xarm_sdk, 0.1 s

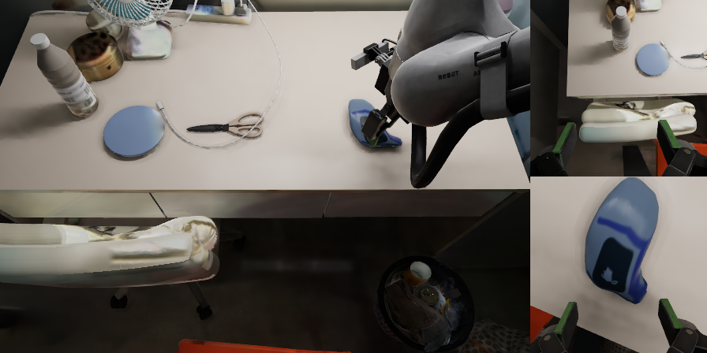R 534 -241 800, -1 -1 -100, 58 -81 0, 90. L 353 452 1144, 50 2 -86, 1 -100 -1, 90. Camera 92 2 1445, 46 2 -89, 1 -100 -1
right.set_servo_cartesian([533.7, -240.7, 800.1, 179.8, 0.6, 35.4])
right.set_gripper_position(842)
left.set_servo_cartesian([353.1, 452.3, 1144.2, -179.1, -30.2, 0.0])
left.set_gripper_position(843)

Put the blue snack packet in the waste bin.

right.set_servo_cartesian([565.3, -221.9, 796.3, 180.6, 0.0, 32.9])
right.set_gripper_position(847)
